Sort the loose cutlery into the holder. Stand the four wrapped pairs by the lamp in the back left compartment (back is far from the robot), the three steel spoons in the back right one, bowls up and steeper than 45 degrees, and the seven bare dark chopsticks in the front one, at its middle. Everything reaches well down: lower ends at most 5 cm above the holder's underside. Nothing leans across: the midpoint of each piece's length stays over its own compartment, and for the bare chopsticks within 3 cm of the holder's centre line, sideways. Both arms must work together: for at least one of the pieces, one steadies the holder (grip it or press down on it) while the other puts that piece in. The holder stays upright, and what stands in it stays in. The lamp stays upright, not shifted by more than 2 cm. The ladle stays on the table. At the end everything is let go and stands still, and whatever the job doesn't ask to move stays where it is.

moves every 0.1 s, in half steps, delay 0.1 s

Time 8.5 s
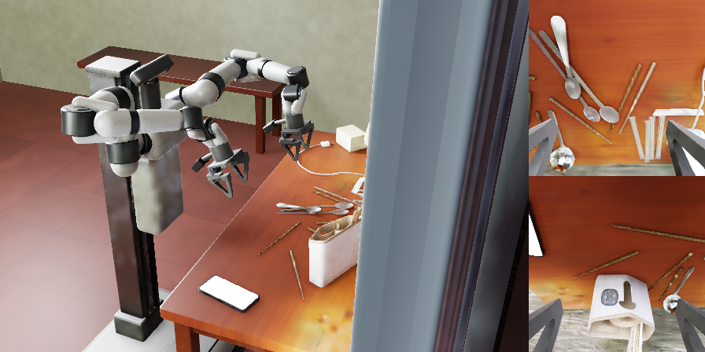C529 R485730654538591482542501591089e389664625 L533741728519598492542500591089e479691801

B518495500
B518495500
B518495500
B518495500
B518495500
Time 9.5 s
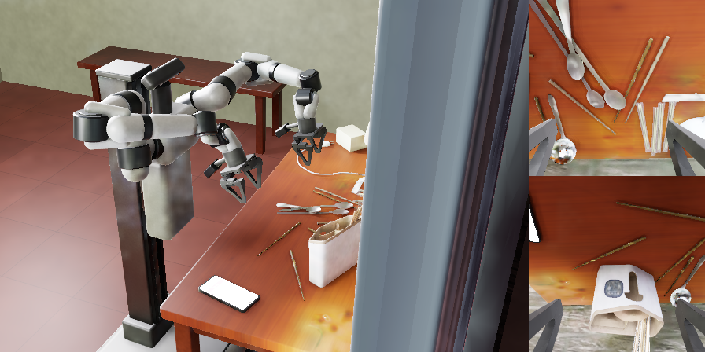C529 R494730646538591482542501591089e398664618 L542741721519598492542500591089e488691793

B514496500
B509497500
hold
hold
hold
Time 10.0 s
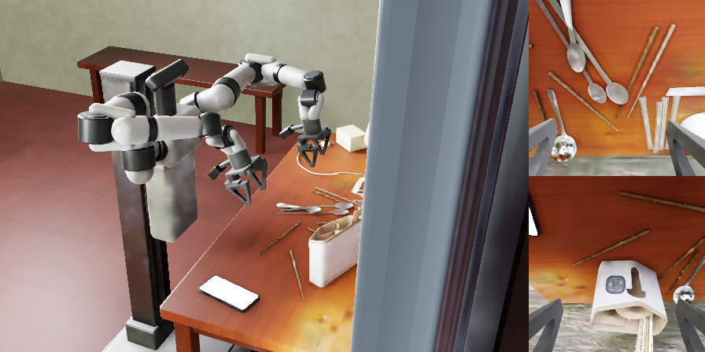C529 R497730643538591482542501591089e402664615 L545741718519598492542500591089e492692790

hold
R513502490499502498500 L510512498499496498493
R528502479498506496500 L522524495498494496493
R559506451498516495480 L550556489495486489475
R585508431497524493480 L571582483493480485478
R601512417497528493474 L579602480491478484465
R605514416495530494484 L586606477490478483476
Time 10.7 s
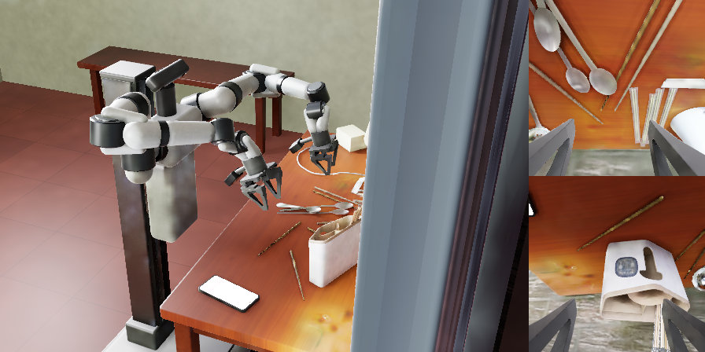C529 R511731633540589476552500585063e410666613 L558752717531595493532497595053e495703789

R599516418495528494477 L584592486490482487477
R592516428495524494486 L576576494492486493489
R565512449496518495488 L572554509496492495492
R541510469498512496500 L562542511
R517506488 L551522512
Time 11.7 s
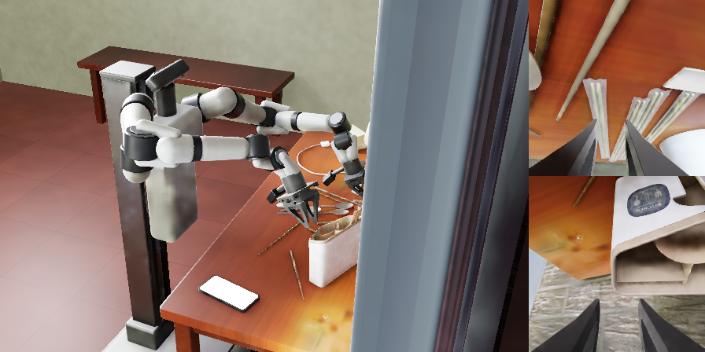C529 R534734614539585464569499573030e429672610 L586775721541591494517499598022e502729776

R500500496 L498498495
R500500496
hold
hold
hold
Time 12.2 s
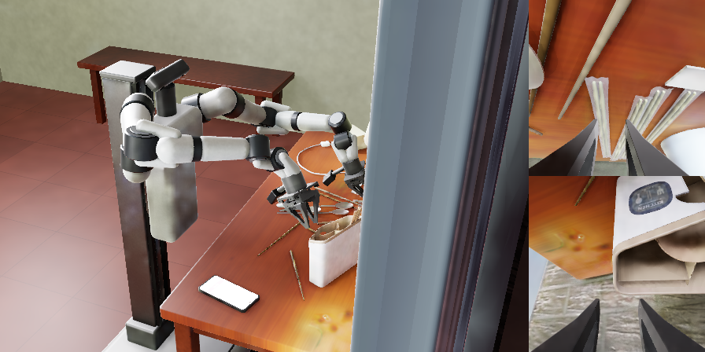C529 R534734614539585464569499572030e429672610 L586775721541591494518499598022e502729776

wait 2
L498504496
L498506495
L499510492
L500506496
L498508496
L501508497
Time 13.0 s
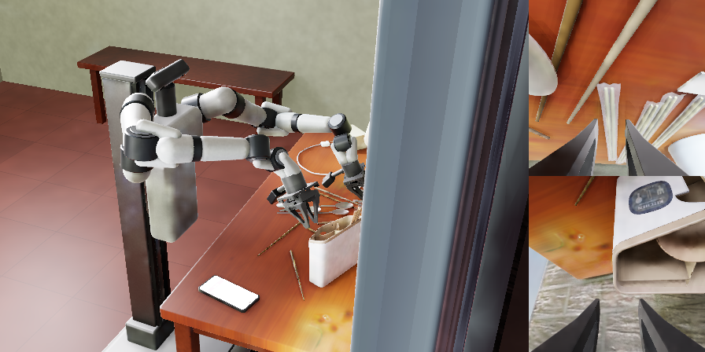C529 R534734614539585464569499572030e429672610 L585776719540591493519500598022e502730775

L499510494
L498508496
L500508500
L501512502
L502516504
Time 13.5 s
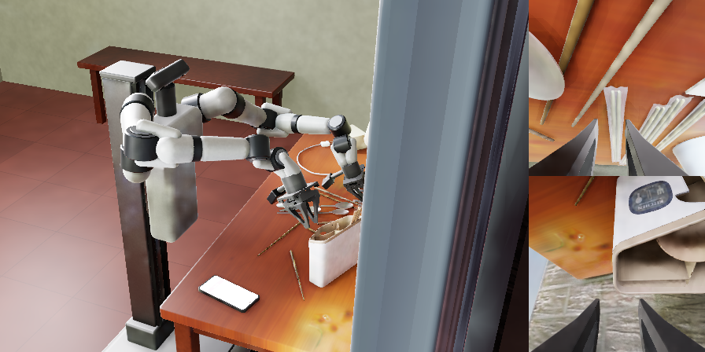C529 R534734614539585464569499572030e429672610 L585777718541591493520499598022e502730774

L502512504
L500512500
L501512502
L501516502
L501512502
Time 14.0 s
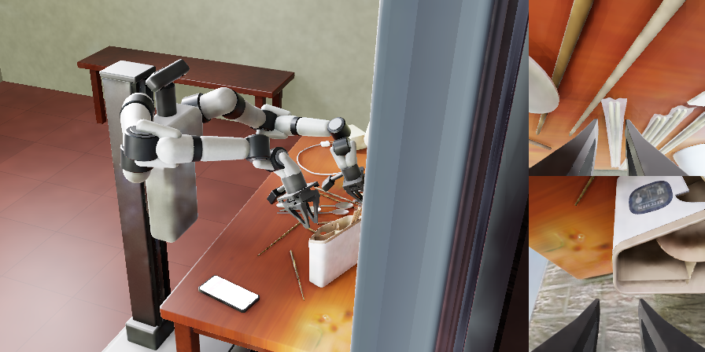C529 R534734614539585464569499572030e429672610 L585779718541591493520498598022e502732774

L502512499
L500500500500500500500
L500500500
hold
L499504503
L499506503500498500478
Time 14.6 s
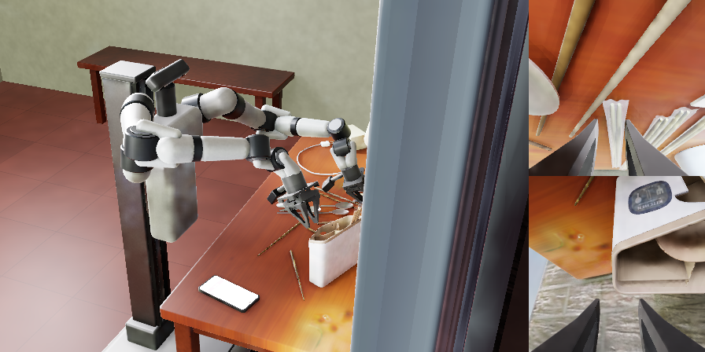C529 R534734614539585464569499572030e429672610 L585779718541591493520498598022e501732774

L499506503500500500478
L502502504500500500492
L502500504500500500493
L502500504500498500493
L501500502500498500493
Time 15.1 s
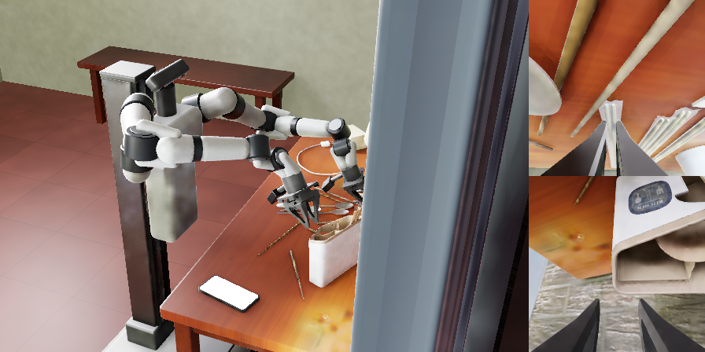C529 R534734614539585464569499572030e429672610 L585779718541591493520499598007e501732774

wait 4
R506514493 L488490492500500500506
R510526489499498503500 L473480484
R518546481 L450456468498498501500
R523558479 L435440457495496502500
R519556485 L447434445479484512500
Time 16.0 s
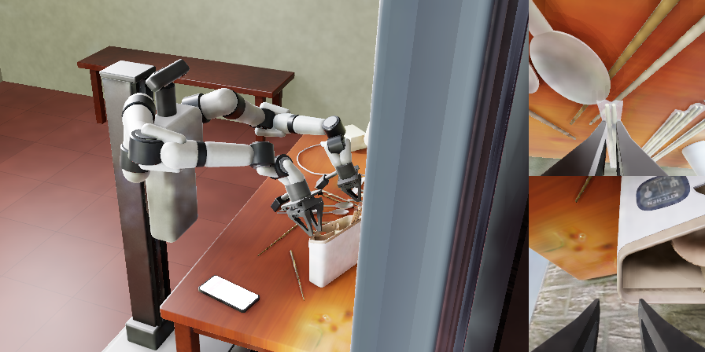C529 R537739609538584462570501571030e432675610 L578773711540591490518503598007e500731777

R514544492 L467438440465472520500
R507522501500496500495 L483436442462466522500
R502508504500496500495 L485424437459468521500
R500502504500498500492 L487420436460466523500
R500502504500498500492 L487416431459466525500e511490491
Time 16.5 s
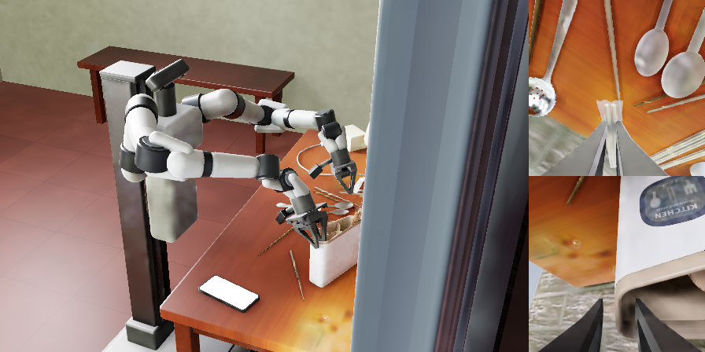C529 R539746607538584462570500572024e436679609 L570757696528591469488535593007e500729778

R500502504501498502492 L486410430460468527500e516482486
R498502505501498502492 L490400430461468526500
R499500503500498500494 L492394429464468527500
R498500501500498500495 L488394429466468531500
R498502501502500499495 L491390432466468533500e532466459
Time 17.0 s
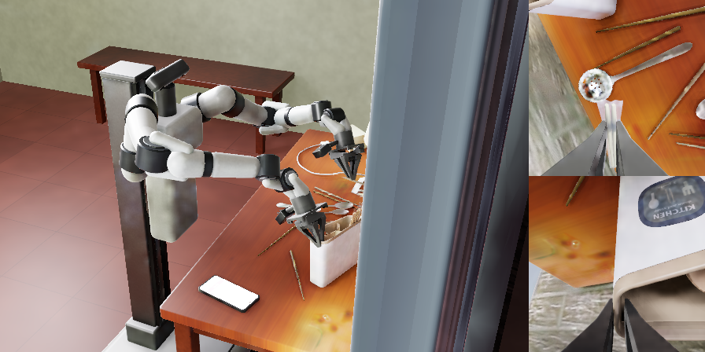C529 R540746608538584463569501572007e436679609 L568735680519582447447554565007e504728772

R501500502500500500495 L489392431467470534500e534454458
R500500500500500500495 L498388437470468535500
R500500500500500500495 L501390438472470539500
R498500501500500500506 L497398435473472543500
L493404435476474544500e528436430
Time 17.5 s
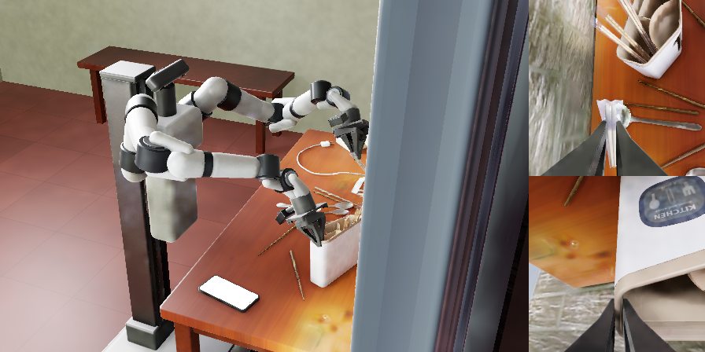C529 R540746608539584463569500572006e436679609 L569711665511571431414542529007e512719759

L492414433478478545500e521434429
L498418433479476542500
L493442420480476538500
L483462404477476532500
L481490403480480524500
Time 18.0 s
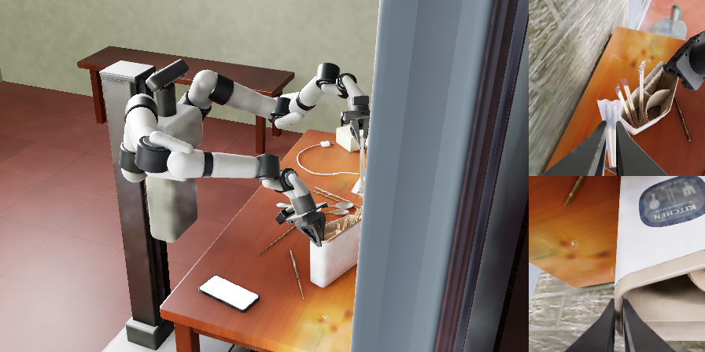C529 R540746608539584463569500572006e436679609 L568696648503560420400507501007e516709740

L482516407482482519500
L486552445489488509500
L494584481494496505500
L502598504
L505600506
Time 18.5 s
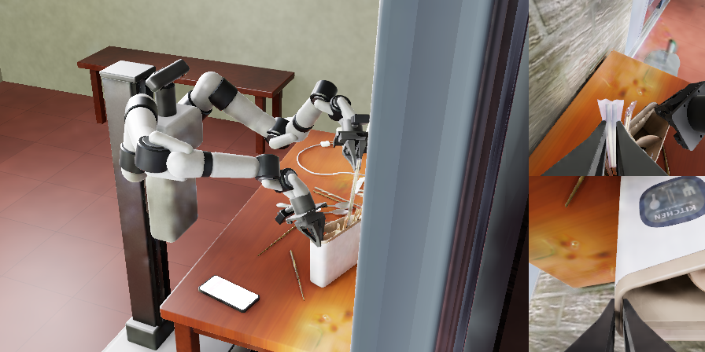C529 R539746608539584463569500572006e436679609 L564706633504552414401494491007e514722725

L497594503
L500592504
L502574505
L502556505e489528518
L503522503e497508512
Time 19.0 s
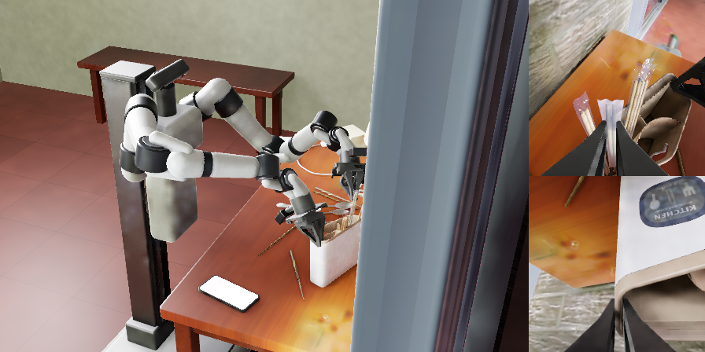C529 R539746608539584463569500572006e436679609 L563729634504552414401492491007e509737729

hold
L502492499
L502492499
L502492499
L500494500
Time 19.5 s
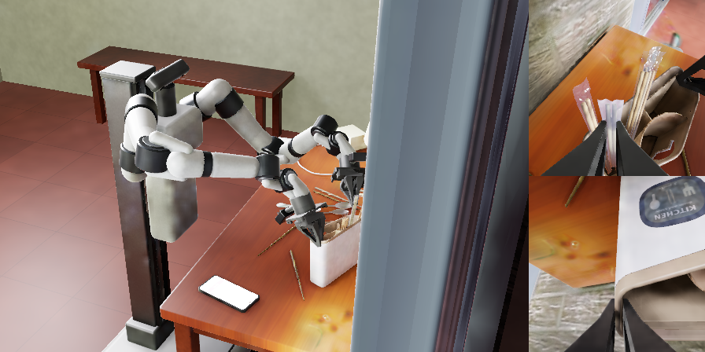C529 R539746608539584463569500572006e436679609 L564731634505552415401493490007e509739730

L500494500
L500496500
hold
hold
hold
L500500500500500500515
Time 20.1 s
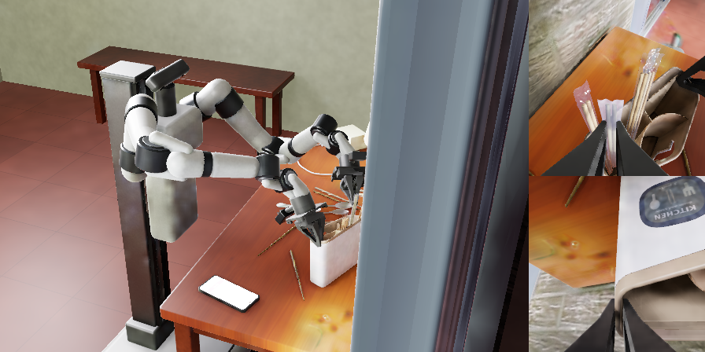C529 R539746608539584463569500572006e436679609 L564731634505552414401494490007e509739730

L500500500500500500515
L500500500500500500510
hold
hold
hold
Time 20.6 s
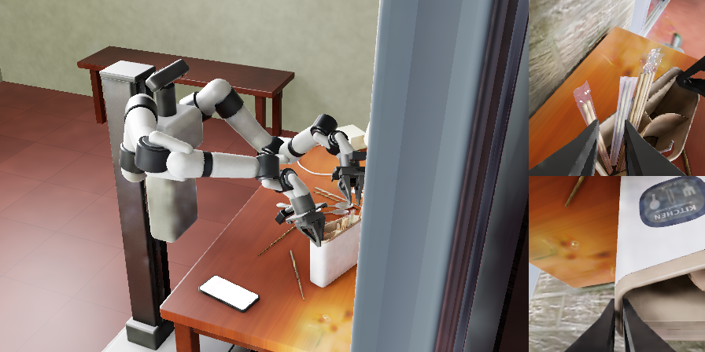C529 R539746608539584463569500572006e436679609 L564731634505552414401494490020e509739731

hold
L500492515
L499486531
L496490570508508494500
L498498602514516487500
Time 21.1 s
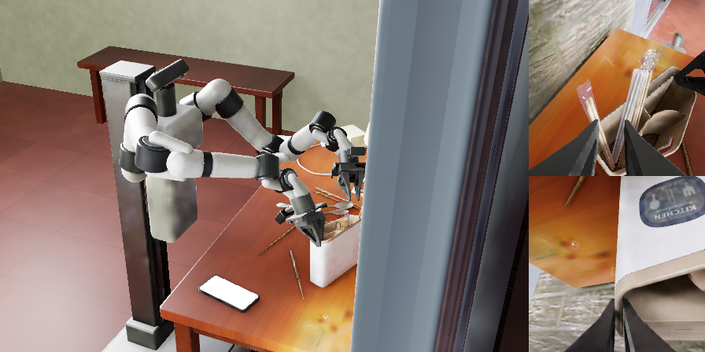C529 R539746608539584463569500572006e436679609 L563728638505552415400497492020e509738735

L508522604522526477506
L507538587528534470506
L503556580532538468506
L506552581532538468500
L507554584532536468506
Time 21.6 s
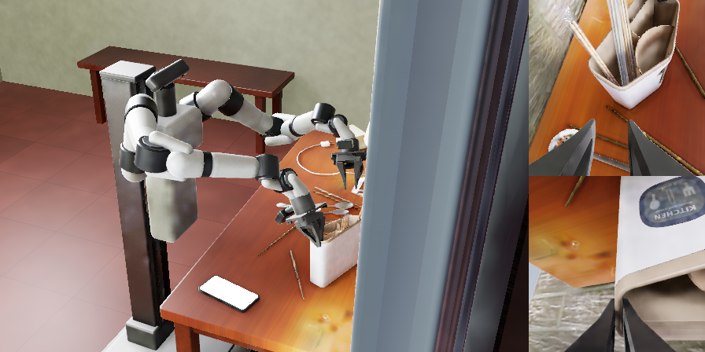C529 R539746608539584463569500572006e436679609 L564733659498567426405521521027e509730757

L504556582532536468505
L505558583532536470506
L504554582532538468500
L507552583532536468506e482460552
L508554586532534468500e480456548
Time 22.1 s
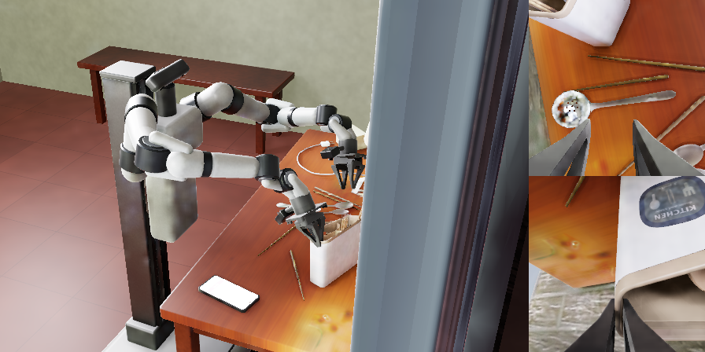C529 R539746608539584463569500572006e436679609 L565744678500584446429538560035e505724772

L514552588532534468506
L513546582529536467500
L513550582529534467505
L511550583529534467500
L510548581528536465506
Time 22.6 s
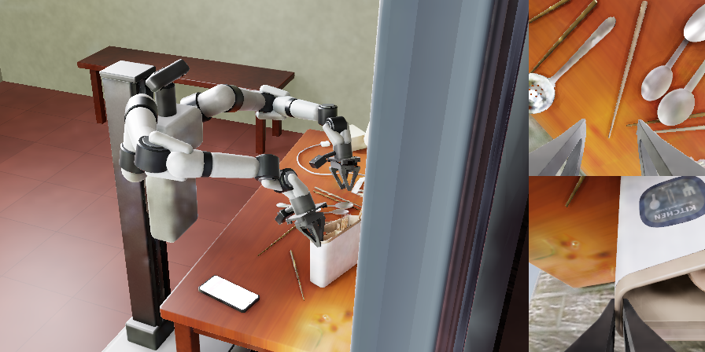C529 R539746608539584463569500572006e436679609 L567756698513594467467535588042e500716782

L508546580530536464505
L508546580531536466506
L508546580529536467500
L512548580529536467505
L509550579530534469500
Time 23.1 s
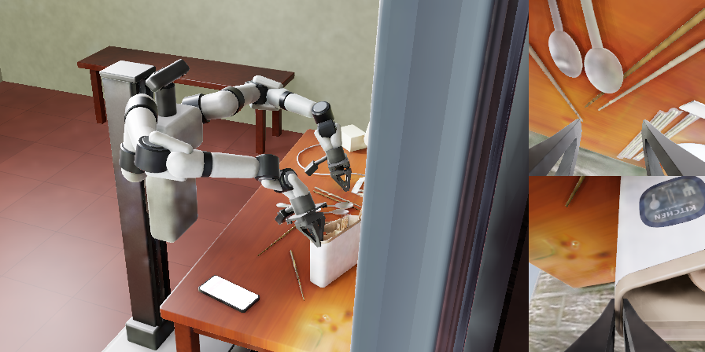C529 R539746608539584463569500572006e436679609 L570765717536592482509516598050e495712789

L535546568521524479500
L560540554515516489500
L583526533504504494500
L581510509
L565500497
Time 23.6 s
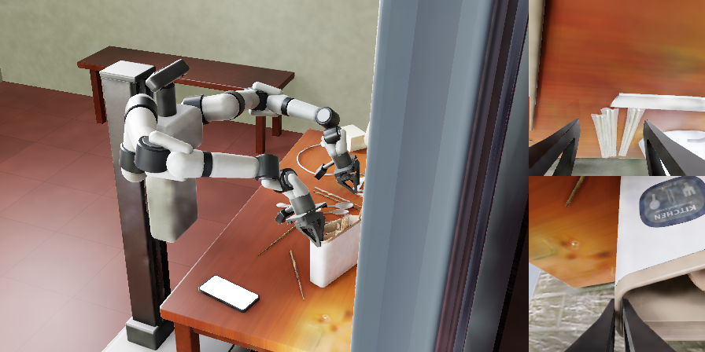C529 R539746608539584463569500572006e436679609 L582775733545589490526498596051e495718788

L549500497
L525500493
L511500495
L500502496
L501502497
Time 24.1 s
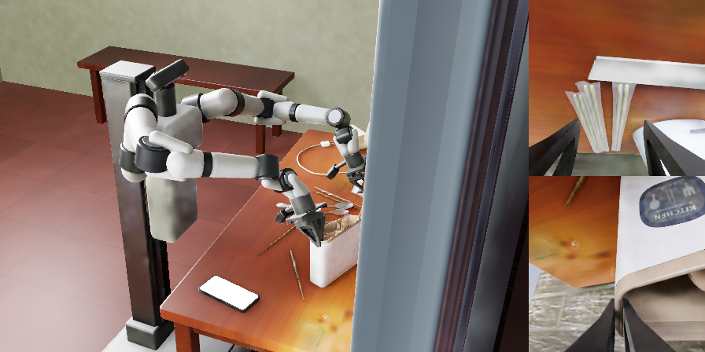C529 R539746608539584463569500572006e436679609 L591775733546588488526499597051e499722782

L501504497
hold
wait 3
L501502497
L500504496
L499506494
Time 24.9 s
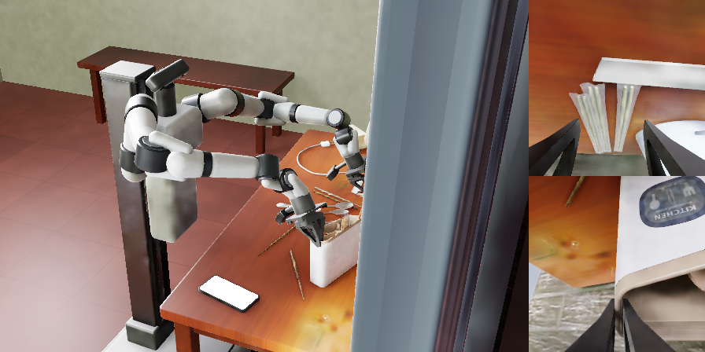C529 R539746608539584463569500572006e436679609 L590776732546588488527499596051e499723782

L499506494499502498500
L499508494
L497506493
L497510493
L498514496
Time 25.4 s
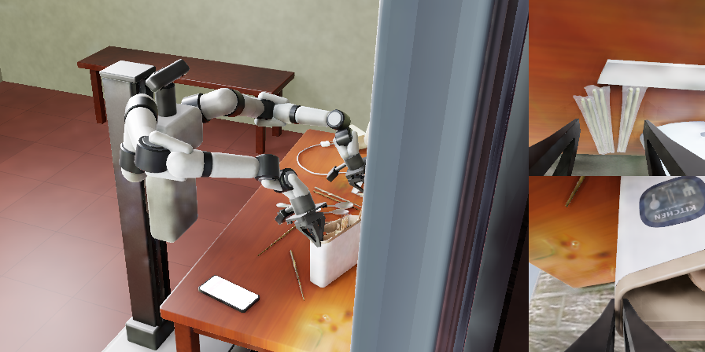C529 R539746608539584463569500572006e436679609 L590776731547588487528499596052e500723781

L497518499
L497514499
L497514499
L499514498
L497516499
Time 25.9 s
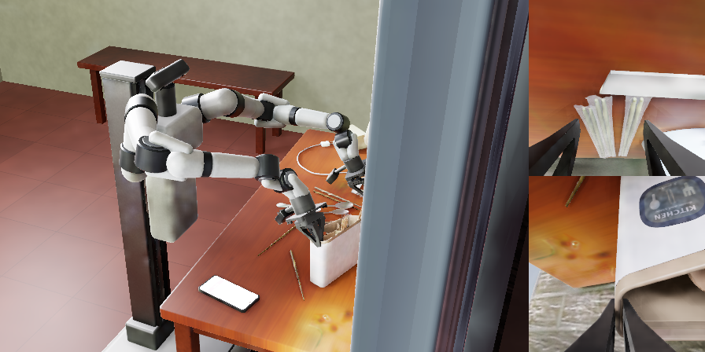C529 R539746608539584463569500572006e436679609 L590778731547587488528499596052e499725781

L497514499
L498514501
L500500500
L500500500500500500500
hold
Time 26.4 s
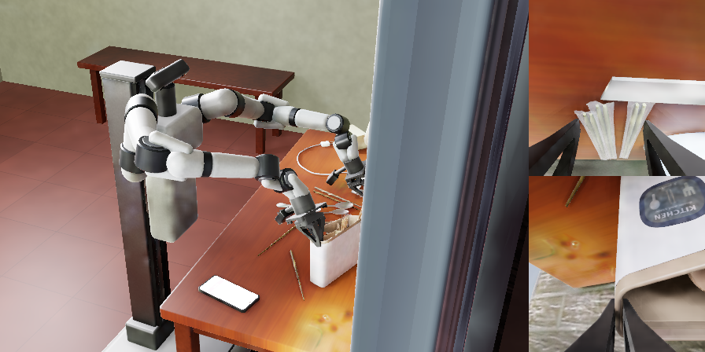C529 R539746608539584463569500572006e436679609 L590779730547587487528499596052e499725781

L498504501
L498504501500500500460
L498504501500500500460
L501502502500500500462
L501502502500500500478
L501500502500500500478
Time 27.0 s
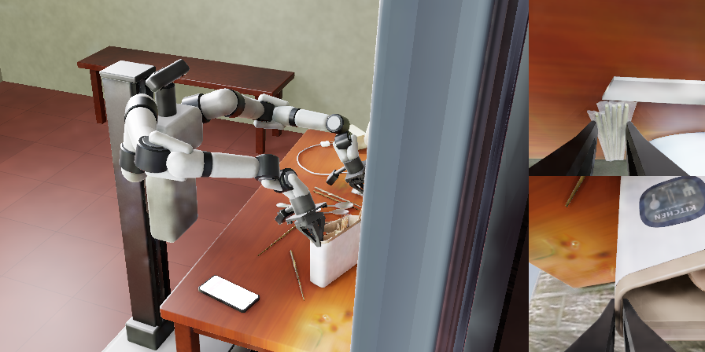C529 R539746608539584463569500572006e436679609 L590779730547587487529499596023e499725781

L501500502500500500478
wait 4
L484494494
L469486490
L437472482
L423456484
L415446464499490507490
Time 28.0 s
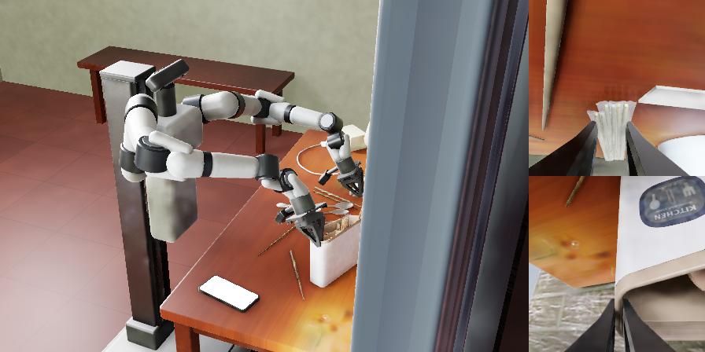C529 R539746608539584463569500572006e436679609 L581776725546587484529502596023e496722785

L419444451495482513490
L436428426488472521490
L446418406481466531490
L465398389474462529490
L470392384473462528490
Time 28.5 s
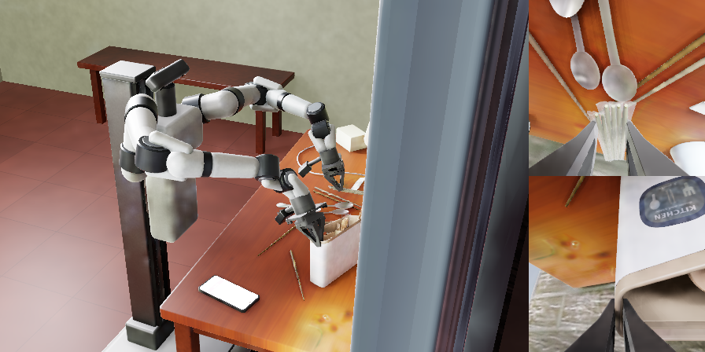C529 R539746608539584463569500572006e436679609 L563760708532593483504516599023e496712787

L472394390472462530490
L473394392471464533490
L482392396473464532490e543472439
L489392402473462532490e540456438
L500386412472462530490
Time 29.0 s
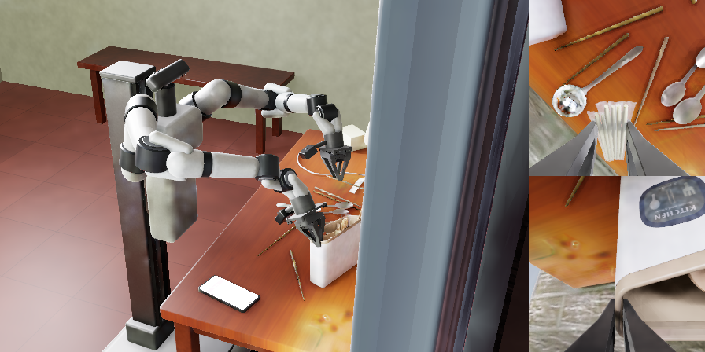C529 R539746608539584463569500572006e436679609 L558737681512594469459533585023e506712774

L502386416472464530490
L500400423474464534490e525454438
L502402427472464535490e520442443
L512398435471462528490
L515400441470462531490
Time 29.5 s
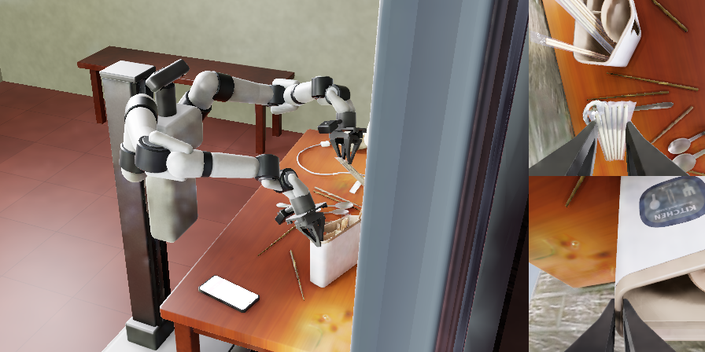C529 R539746608539584463569500572006e436679609 L561714663500586449422531554023e513702759

L514410448468464532490
L516416453470462531490e505464452
L512430453473464532490e505466452
L512436453474466529490
L500456432473470528490
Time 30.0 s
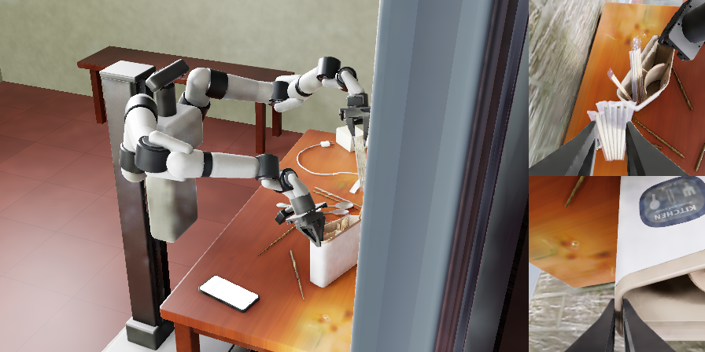C529 R539746608539584463569500572006e436679609 L567695653500571430402514514022e515696745

L496476418477472526490
L483506413479480522490
L480526417482484519490
L485566452491492513490
L486584480495500504490
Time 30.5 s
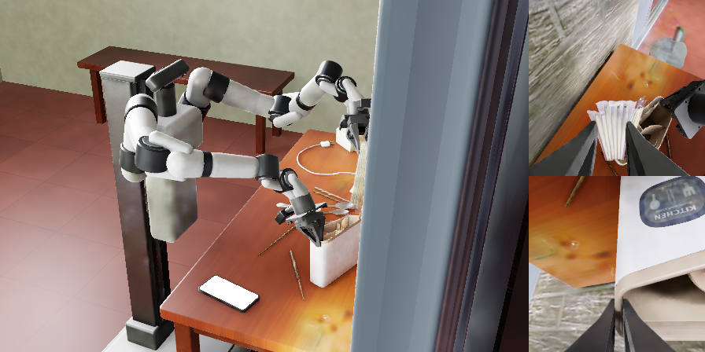C529 R539746608539584463569500572006e435679609 L567695635506559419401496490022e516704728

L496592502
L501596506
L498596505
L497592503
L499572503
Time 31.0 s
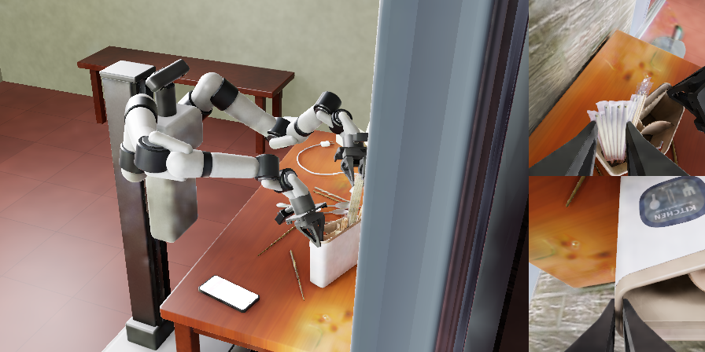C529 R539746608539584463569500572006e435679609 L565718633505558419401494490022e515722730

L500552504
L501520502
Le501498508
L502490499e503492507
L500490500
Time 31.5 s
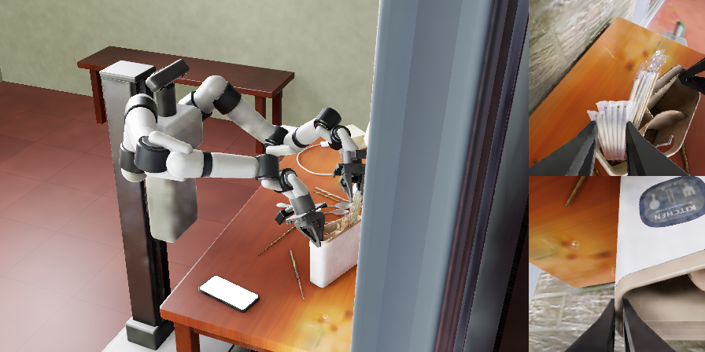C529 R539746608539584463569500572006e435679609 L565729634505558419401493489022e513730732

L501492502
L500492500
L500494500
L500494500
L500496500
hold
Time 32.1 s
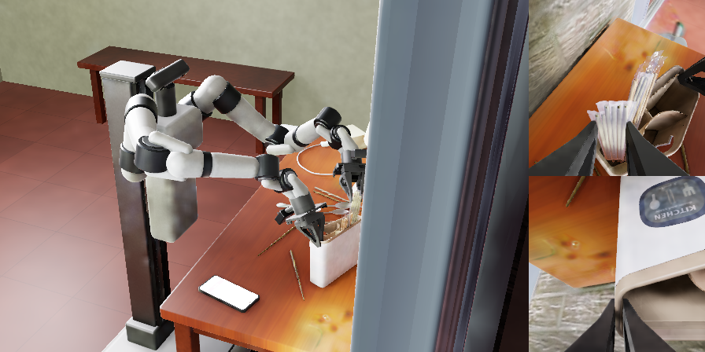C529 R539746608539584463569500572006e435679609 L565728634505558419401494490022e513729732

hold
hold
R500500500500500500525 L500498500500500500514
R500500500500500500525 L500500500500500500513
R500500500500500500515 L500500500500500500511
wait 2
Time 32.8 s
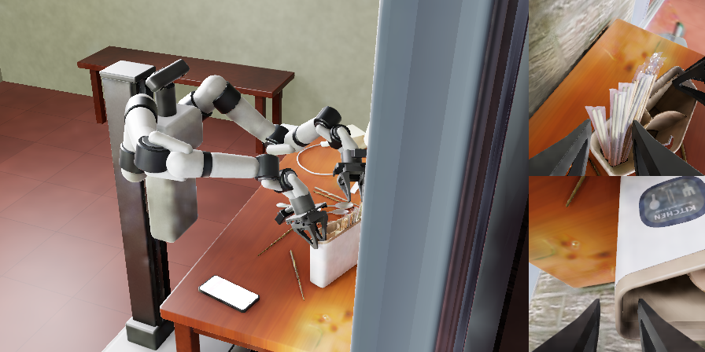C529 R539746608539584463569500572030e435679609 L564728634505558418401494490033e513729732

hold
hold
hold
hold
R494486505 L499494518
